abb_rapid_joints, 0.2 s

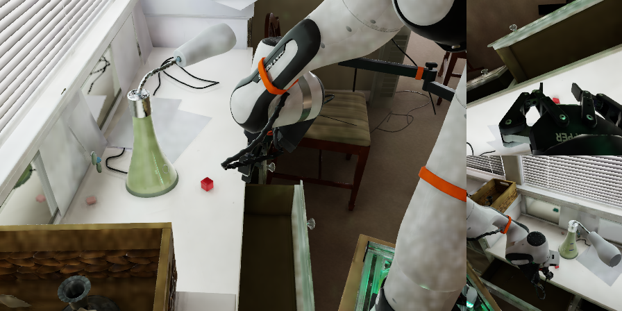R joints -12 -1 -19 -150 9 155 -36, 396 -236 91, 12 2 -99, 7 100 3, 64. Camera 117 539 785, 31 -72 -62, -92 -39 0
MoveAbsJ [-12.5,-1.2,-19.4,-149.6,9.3,154.6,-35.9], vmax, fine, tool0;
g_MoveTo 64.1;

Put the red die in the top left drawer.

MoveAbsJ [-10.3,4.6,-17.5,-141.7,7.0,152.1,-21.0], vmax, fine, tool0;
